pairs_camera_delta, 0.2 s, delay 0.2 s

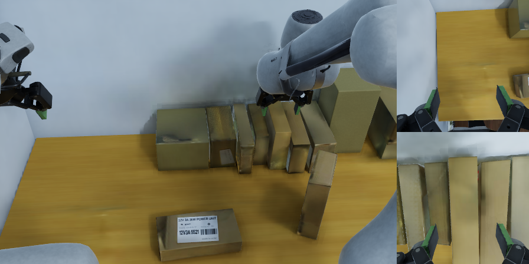R 234 -57 1211, -2 58 81, 100 -3 5, 88. L -352 -33 834, -2 38 92, 100 -5 5, 88. Camera 892, 0 -77 -64

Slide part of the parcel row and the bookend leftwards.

R: position x=-2 y=+5 z=+19 rotation rx=+0.5 ry=+0.6 rz=-0.3
